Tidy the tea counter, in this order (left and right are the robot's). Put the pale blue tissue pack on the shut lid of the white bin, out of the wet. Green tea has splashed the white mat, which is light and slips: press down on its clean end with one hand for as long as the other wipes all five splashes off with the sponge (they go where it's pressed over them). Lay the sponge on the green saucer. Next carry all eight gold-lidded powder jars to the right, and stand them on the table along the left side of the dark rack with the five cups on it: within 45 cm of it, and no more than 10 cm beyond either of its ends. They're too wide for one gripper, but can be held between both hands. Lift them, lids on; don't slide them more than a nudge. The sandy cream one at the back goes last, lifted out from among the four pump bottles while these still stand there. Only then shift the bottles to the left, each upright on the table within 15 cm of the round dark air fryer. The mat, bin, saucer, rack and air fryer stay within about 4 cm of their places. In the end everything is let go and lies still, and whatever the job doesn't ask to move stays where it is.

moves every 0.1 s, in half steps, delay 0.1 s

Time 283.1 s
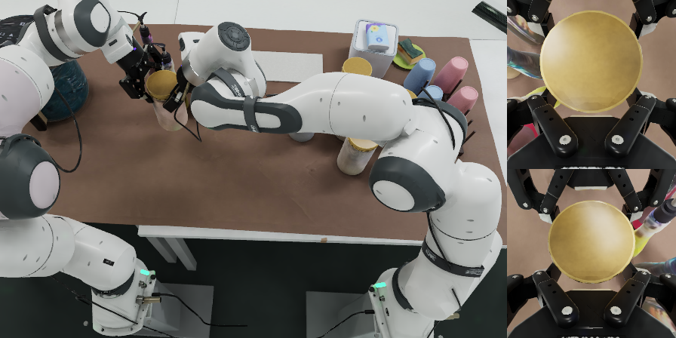C564 R447717410447582520536501593083e574645327 L439716413539591485465500406082e402630306

R590476491504494506490 L595478487497498492490
R593480485506494506490 L599482483497498492490
R595482481504494506490 L601484478497498492490
R605484478507494508490 L611486476497496492490
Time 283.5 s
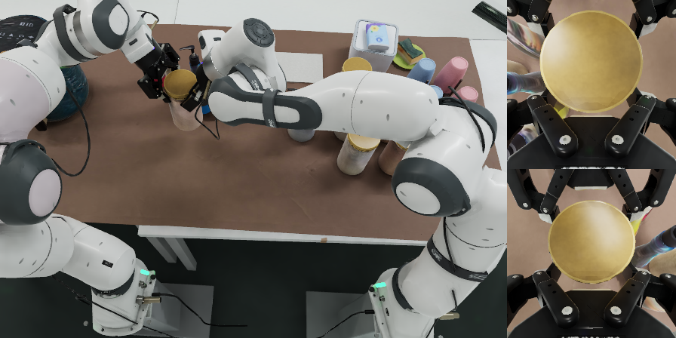C564 R459715409446583518534502594083e582640323 L451715412539591486468499405082e404630306

R589484481507496508490 L595488479499498492490
R591486479506496506490 L596490475499498492490
R594488475506496506490 L600492472499498492490
R602490472506494506490 L608494470499498492490
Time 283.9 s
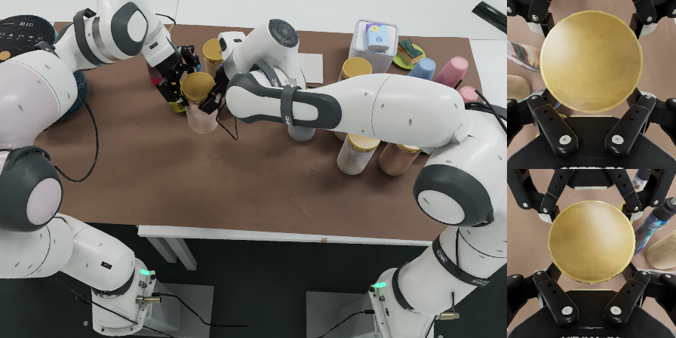C564 R471715407446583516531502595083e588635317 L463714409539591487470499404082e405630305

R589490477506496506490 L592492475499500492490
R590490473504496506490 L596494471499500492490
R594492469504496506490 L600496468499500492490
R604496466504496506490 L610498464499498492490
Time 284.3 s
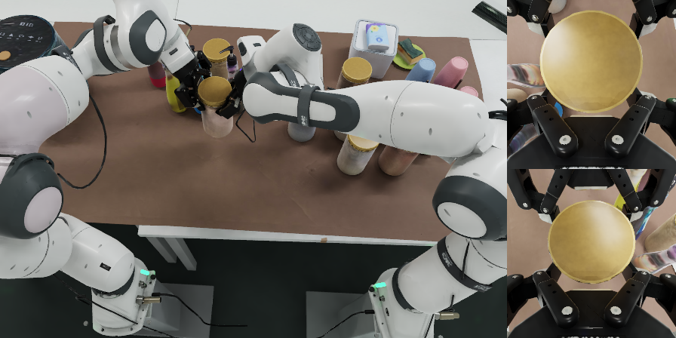C564 R482716404445582515528502596083e594632311 L474715406540591488473499404082e406630304

R588494471504498506490 L594496471499500492490
R592494469504498506490 L598498467499500492490
R596496467504498506490 L602500466499500492490
R604500464504496506490 L610502464499500492490
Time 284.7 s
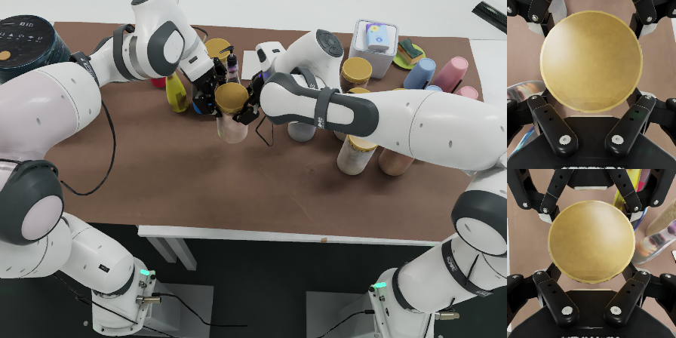C564 R493717400445583513526502597083e599630304 L485716402540591489476499403082e407630303

R588498469504498506490 L596500469499500492490
R592500469504498506490 L598502471499502492490
R598502471504498506490 L604506470497500492490
R608506468502496506490 L614508467498500494490
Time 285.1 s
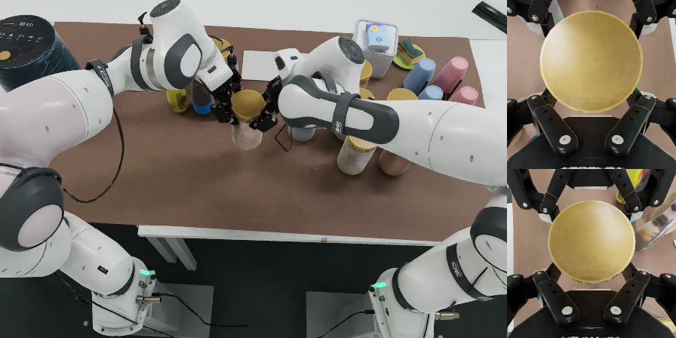C564 R503718395445583512523501597083e604629296 L495718397541591491479500402082e408630303

R592504475502498506490 L601506476498502494490
R596506475502498506490 L603508476498502494490
R601508476504498506490 L607510476500502494490
R610510474504498506490 L616512473500500494490
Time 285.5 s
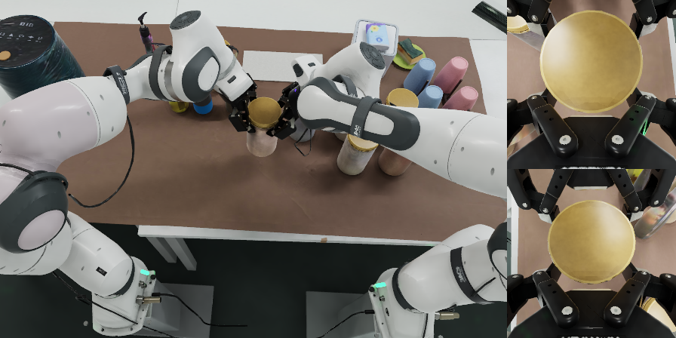C564 R514720391446584509519501598083e609629290 L506720392541591493483500401082e410630304

R595506479505500508490 L603510480498502494490
R599508479503498508490 L605512478498502494490
R601510480503498508490 L609514480498500494490
R611514480503496508490 L619516479498498494490
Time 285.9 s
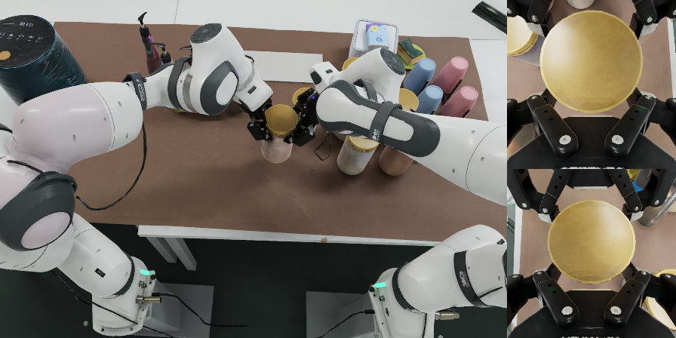C564 R525723387446584507514501599083e614629284 L517722388542591495487500401082e413630306

R593510485503498508490 L599512487498502494490
R594518493502494506490 L600520493500498494490
R594526499504488506490 L600528499500492496490
R581542516504482504490 L587544512500484496490
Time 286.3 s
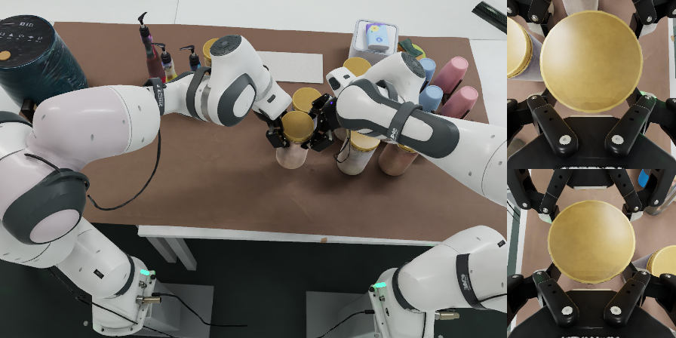C564 R536726385446584503508502600083e617630281 L527726385543590497493499400082e418631309

R566556529504478502490 L572556525500482498490
R546560531504484500490 L552562528500486500490
R530564532504488500490 L536564529500492502490
R520552527504494500490 L524552526
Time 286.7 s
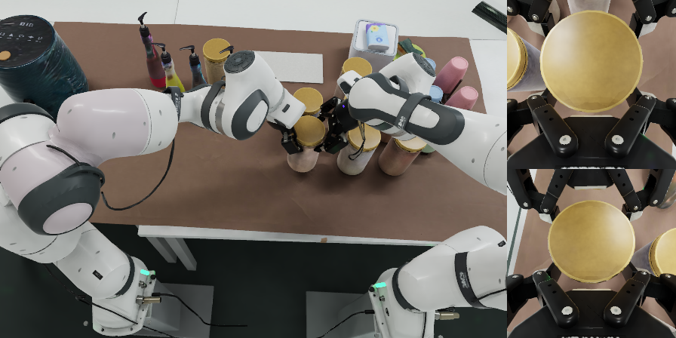C564 R543732386445584497498502600083e617629285 L535732385545589501504499400082e422632313

R514538521 L520540523
R511528517506500504490 L517528519
R511522513506502506490 L517524517
R509520513506502506490 L517522515
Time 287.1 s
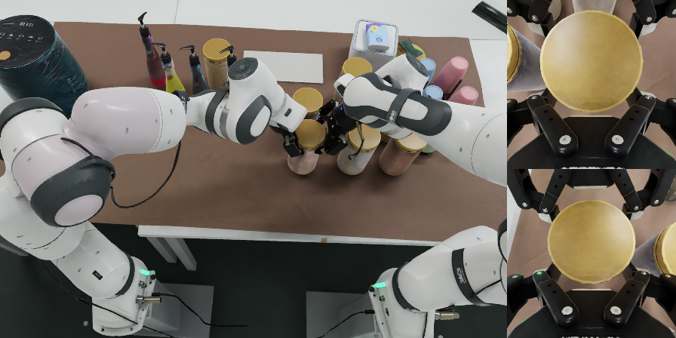C564 R544738387447585495495503600083e614629290 L536738387544590501506498400082e425633317

R509522511506502506490 L515524515
R509518511506502506490 L515520515
R507516510507502508490 L515516513502506500490
R507512510507502508490 L515512513502506500490
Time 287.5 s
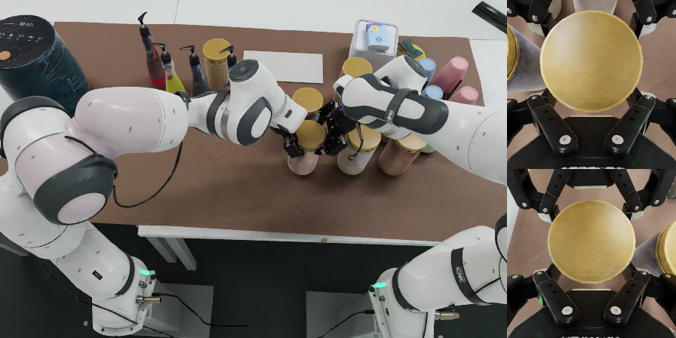C564 R545740387448585495495503600083e614629291 L536740387544590501507498400082e426633317

R507508510507502508490 L515510513504506500490
R511508509507502508490 L511510513504506500490
R515508509507502508490 L509508513504506500490
R521506508506504506490 L501510510502506500490
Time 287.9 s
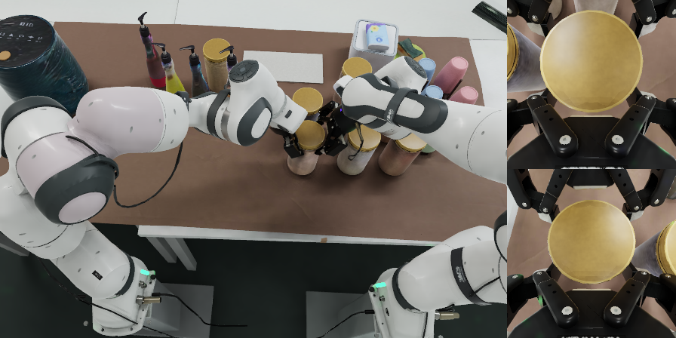C564 R545740388447585495494503600083e614629292 L536740387544590502507499400082e426633318

R529506508506504506490 L491508509502506500490
R539504507504504504514 L481508507502506500514
R549504506504504504505 L470506506502506500505
R551498506504504504505 L466500507502506500505
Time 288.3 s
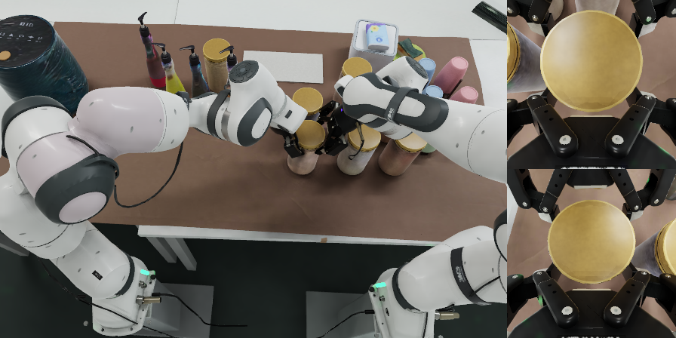C564 R545740388447584495494502600085e614629292 L536740387544590502507499400085e426633317

R552492504504502504500 L464494507
R535476491 L473474508
R521460482 L479462510
R514434477 L483442511
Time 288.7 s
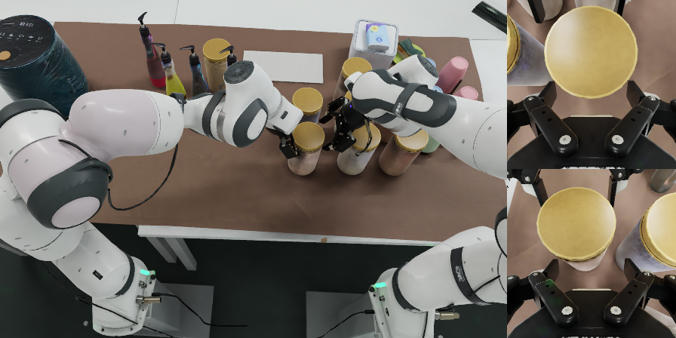C564 R550740392446584498497501600088e615629292 L533738387544590503506500400087e424632315

R514414475 L483430513
R514412473 L485430515
R514420473 L489434519
R514448471 L494460521
